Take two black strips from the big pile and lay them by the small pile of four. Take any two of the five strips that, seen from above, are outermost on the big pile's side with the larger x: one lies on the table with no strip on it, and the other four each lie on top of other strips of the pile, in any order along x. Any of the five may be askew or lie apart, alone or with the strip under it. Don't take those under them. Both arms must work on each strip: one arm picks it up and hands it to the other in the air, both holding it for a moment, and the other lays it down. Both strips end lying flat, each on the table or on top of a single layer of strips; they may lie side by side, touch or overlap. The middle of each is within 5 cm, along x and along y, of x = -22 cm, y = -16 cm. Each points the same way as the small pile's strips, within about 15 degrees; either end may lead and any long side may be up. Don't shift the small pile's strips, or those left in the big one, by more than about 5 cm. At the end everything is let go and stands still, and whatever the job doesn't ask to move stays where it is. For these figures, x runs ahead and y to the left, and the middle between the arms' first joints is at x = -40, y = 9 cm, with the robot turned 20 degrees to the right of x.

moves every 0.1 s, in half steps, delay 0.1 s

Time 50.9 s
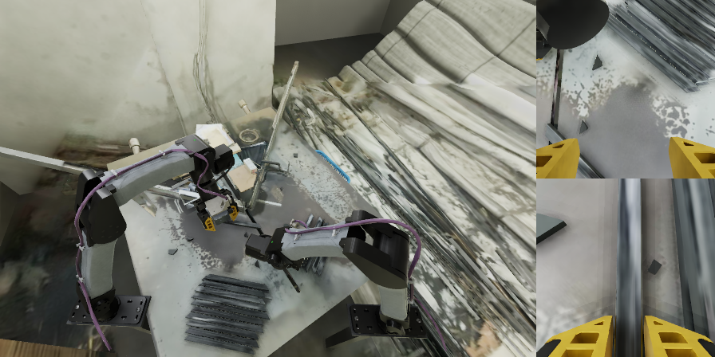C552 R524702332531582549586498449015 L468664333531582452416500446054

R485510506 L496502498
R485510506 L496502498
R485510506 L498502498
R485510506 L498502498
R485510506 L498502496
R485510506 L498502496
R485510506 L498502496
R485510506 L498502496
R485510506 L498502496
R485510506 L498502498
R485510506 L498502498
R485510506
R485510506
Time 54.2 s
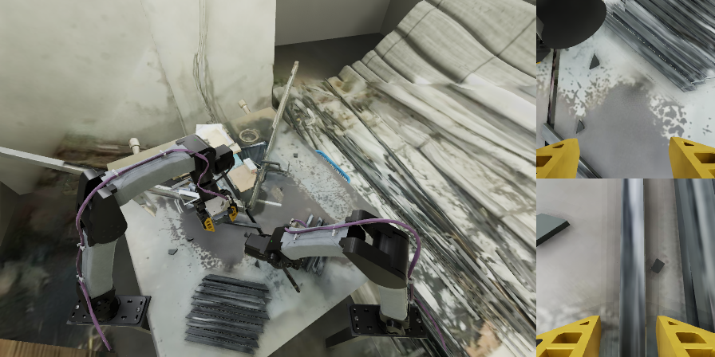C552 R522700332530582548585499448031 L468665333530582451416499446054

R482368502504494500500
R489356495504494502500
R495366492504494500500
R501382492
R503408490504496498500
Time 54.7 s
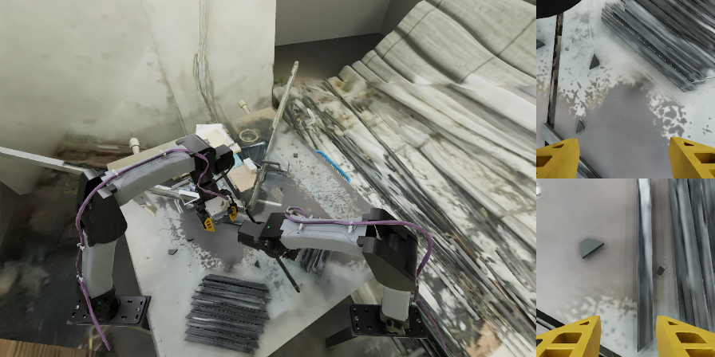C552 R519684334530583547585499448031 L468665333530582451416499446054

R503426490504494500500
R499438490504494502500
R495442494507494505500
R492444497507494507500
R490444497507494507500
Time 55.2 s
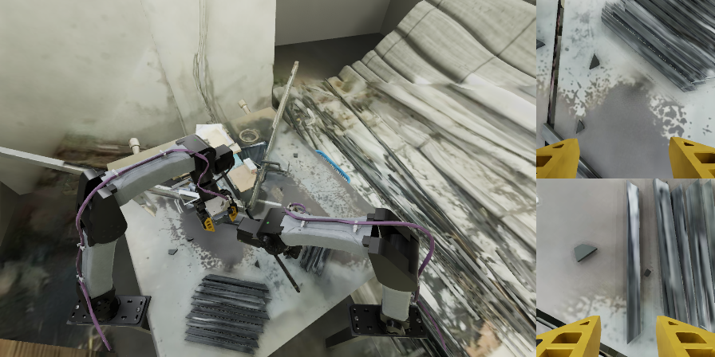C552 R521681332533582546585495447031 L468665333530582451416499446054

R488446497507494507500
R488446499509494507500
R488446499509492507500
R488448499509492507500
R488448499509492507500
R488448499509492507500
R488448499509492507500
R488448499509492507500
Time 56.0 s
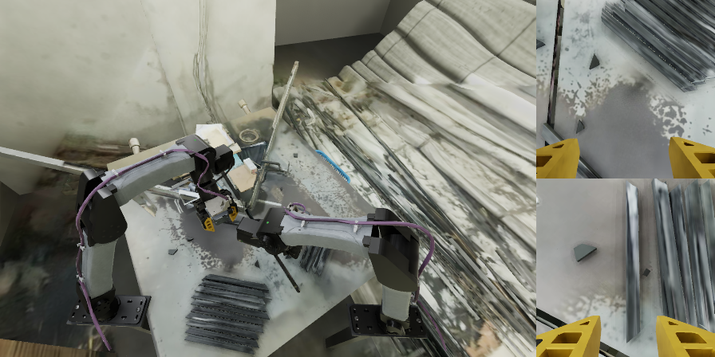C552 R521680332533583546585496447031 L468665333530582451416499446054

R490452501507494507500
R496466504506496503500
R503486506
R505498506504498496500
R505500506504498496500
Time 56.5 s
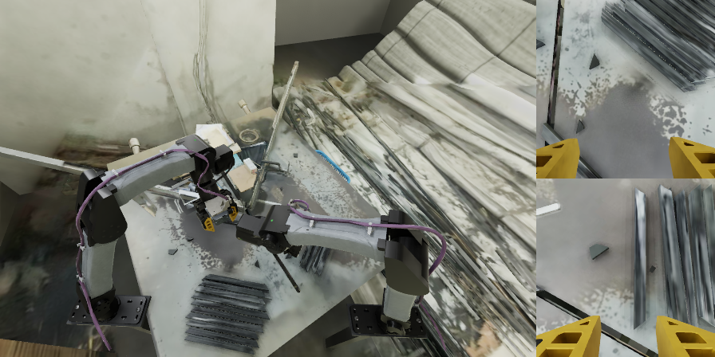C552 R519674332528583548586501448031 L468665333530582451416499446054

R503500506504498496500
R505500506504498496500
R503500506504498496500
R503500506504498496500
R503500506504498496500
R503500506504498496500
R503500506504498496500
R503500506
R502500504
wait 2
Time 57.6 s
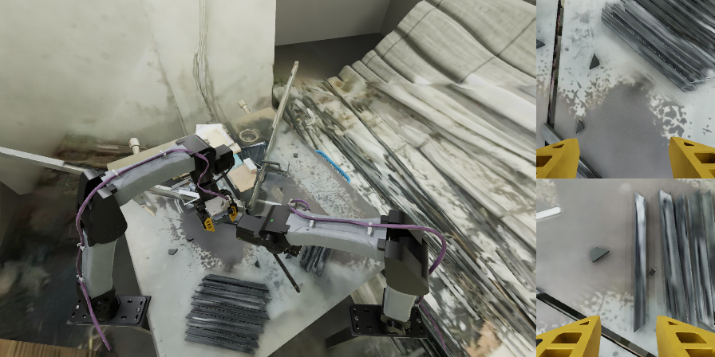C552 R519674332529582550586501449031 L468665333530582451416499446054

hold
hold
hold
hold
hold
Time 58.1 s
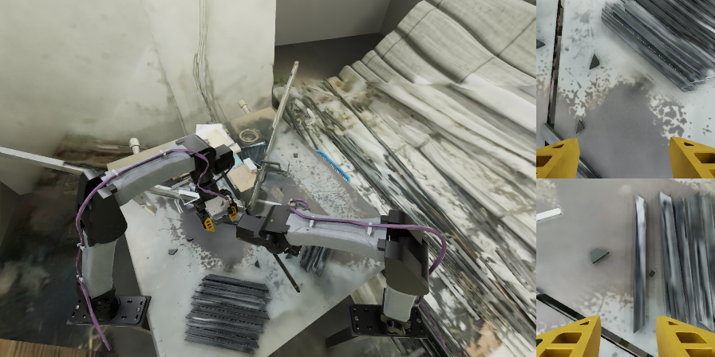C552 R519674332529582550586501449031 L468665333530582451416499446054

hold
hold
hold
hold
hold
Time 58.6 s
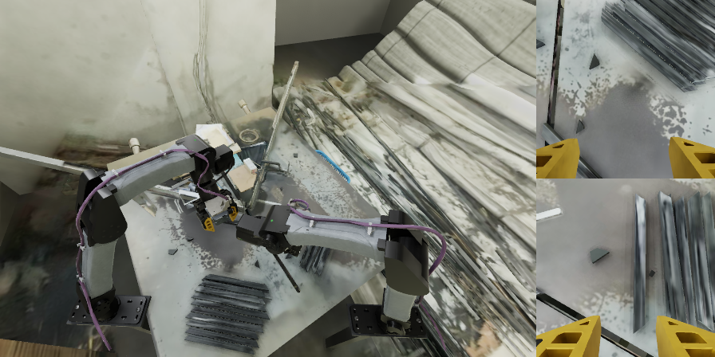C552 R519674332529582550586501449031 L468665333530582451416499446054

hold
hold
hold
hold
hold
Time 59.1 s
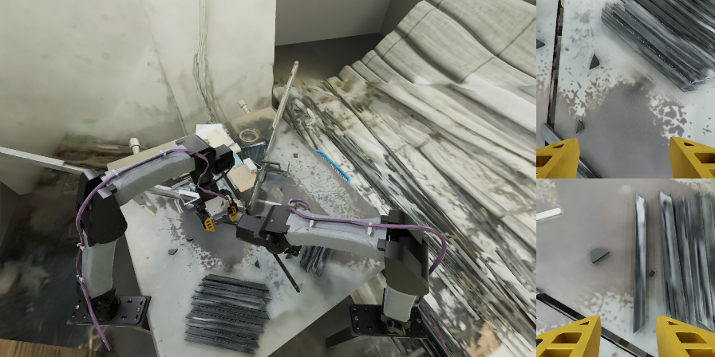C552 R519674332529582550586501449031 L468665333530582451416499446054

done
